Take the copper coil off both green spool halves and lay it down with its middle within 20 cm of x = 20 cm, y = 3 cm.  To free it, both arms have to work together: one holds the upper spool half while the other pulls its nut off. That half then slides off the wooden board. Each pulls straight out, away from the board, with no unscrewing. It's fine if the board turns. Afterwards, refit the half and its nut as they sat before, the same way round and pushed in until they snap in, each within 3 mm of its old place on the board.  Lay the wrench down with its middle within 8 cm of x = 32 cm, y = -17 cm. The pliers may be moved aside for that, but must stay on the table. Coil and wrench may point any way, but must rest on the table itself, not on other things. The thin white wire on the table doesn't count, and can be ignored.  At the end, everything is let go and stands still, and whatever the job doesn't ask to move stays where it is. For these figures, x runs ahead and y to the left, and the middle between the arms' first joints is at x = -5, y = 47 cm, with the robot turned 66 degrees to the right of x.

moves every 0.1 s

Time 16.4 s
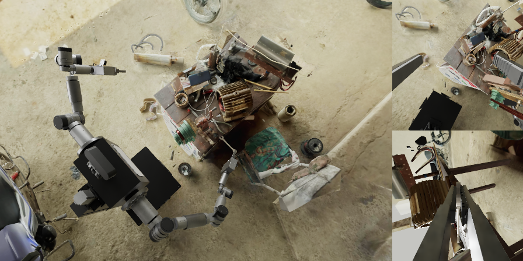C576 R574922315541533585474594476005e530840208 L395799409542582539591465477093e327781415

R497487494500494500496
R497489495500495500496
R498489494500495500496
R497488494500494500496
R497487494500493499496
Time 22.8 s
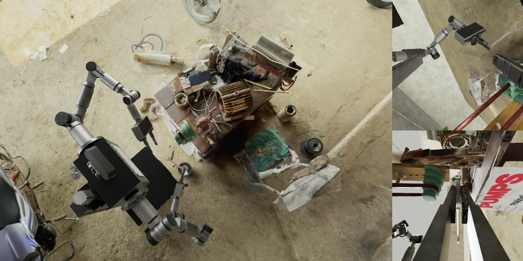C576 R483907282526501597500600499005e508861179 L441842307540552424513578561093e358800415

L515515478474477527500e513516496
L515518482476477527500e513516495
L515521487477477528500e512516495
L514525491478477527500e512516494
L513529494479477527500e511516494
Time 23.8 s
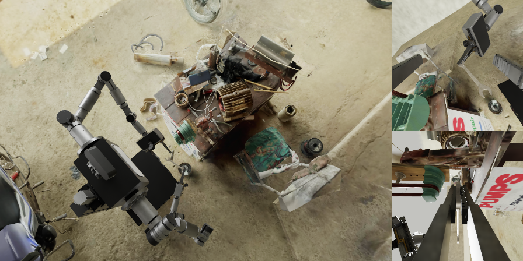C576 R483907282526501597500600499005e508861179 L454873299562544435422546458093e370817408

L498536505489482520500e507513494
L496535506490482518500e506512494
L494533507492484516500e505511494
L492531506493485515500e504510495
L492528506494487513500e504509495
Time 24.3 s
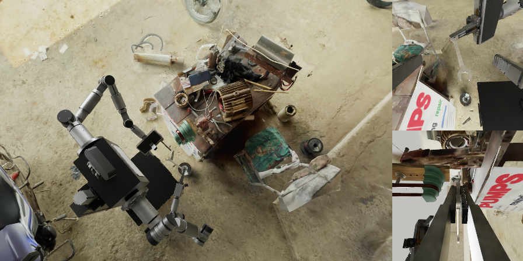C576 R483907282526501597500600499005e508861179 L451890303565554446430513429093e373823405

L492524505495489511500e503508496
L493520505496490509500e503506496
L494516504497492507500e502505497
L496511503498495505500e501504498
L497506501499498503500e501502499
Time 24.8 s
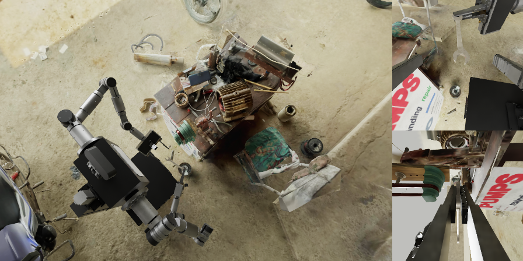C576 R483907282526501597500600499005e508861179 L448899305564560452440500420093e374826404

L499502500e501501499
hold
hold
hold
hold
L501504498500499500460
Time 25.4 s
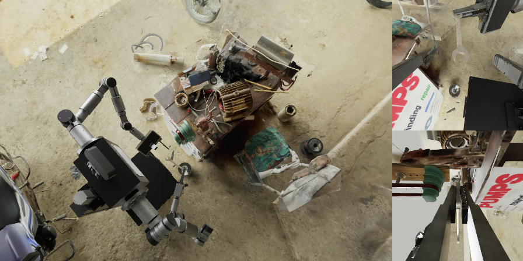C576 R483907282526501597500600499005e508861179 L448899304564560452440499420088e374826403

L503506496500498500460
L503507495500499500464
L503506496500499500477
L503506496500499500490
L502505496500499500495
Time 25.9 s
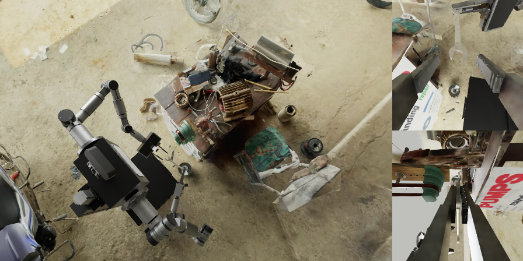C576 R483907282526501597500600499005e508861179 L449903302565561454442500418049e376830401

L502504497
L502504497
L502504498500499500500
L501503498
L501503498
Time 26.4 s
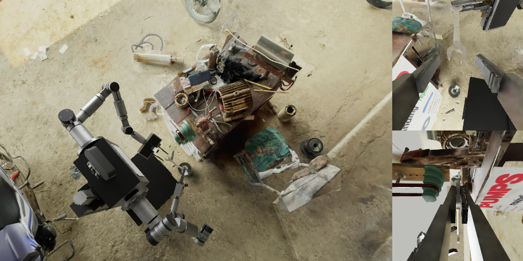C576 R483907282526501597500600499005e508861179 L450905301565561455443500418048e377832399

L501503498
L501502498500499500500
L501502498
L501502499
L502501499
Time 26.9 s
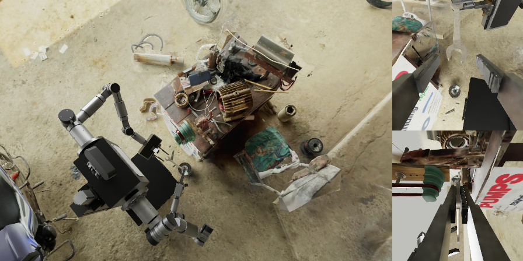C576 R483907282526501597500600499005e508861179 L451906301566561455444500417047e377833398

L502501499
L501501499
L501502499
L502502498
L502501498
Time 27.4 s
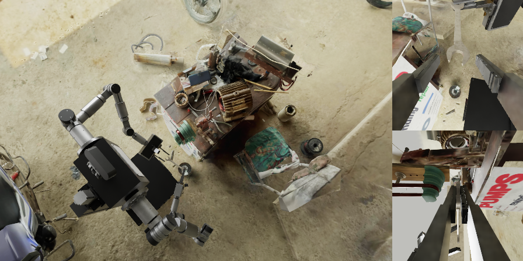C576 R483907282526501597500600499005e508861179 L452907300566561456444501417047e378834397

L501501499
L501501499
L502501499
L501501499499500500494
L500501500499500500494
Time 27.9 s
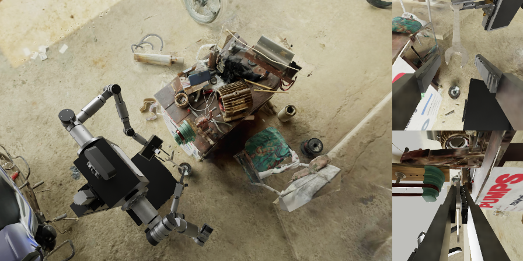C576 R483907282526501597500600499005e508861179 L452907299566560455444500417044e378834397

hold
hold
hold
hold
L500500500500499500460
L500500500500500500460
